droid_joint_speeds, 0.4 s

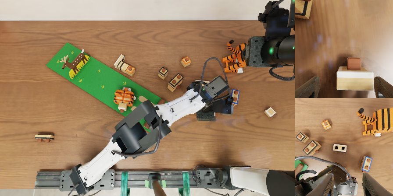R joints 1 90 112 -83 -1 -1, 337 -251 356, 50 0 -87, 1 -100 0, 33. L joints -57 141 109 -35 18 38, 261 -240 20, -6 -48 -88, -99 13 -1, 60. Camera 65 33 784, 33 -1 -95, -1 -100 0

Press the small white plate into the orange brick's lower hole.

[0.00, 0.00, 0.00, 0.00, 0.00, 0.00, 0.64, 0.00, 0.00, -0.01, 0.01, 0.00, 0.00, 0.35]
